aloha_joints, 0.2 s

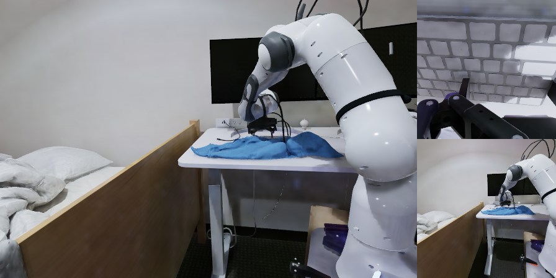R joints -23 34 -34 -103 -2 154 30, 620 420 9, 48 -1 -88, -22 97 -13, 88. Camera -525 116 300, 84 48 -24, 49 -87 -5
[-0.395, 0.591, -0.591, -1.792, -0.031, 2.684, 0.532, 1.00]

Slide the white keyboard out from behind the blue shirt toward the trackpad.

[-0.441, 0.558, -0.569, -1.815, -0.024, 2.665, 0.460, 1.00]
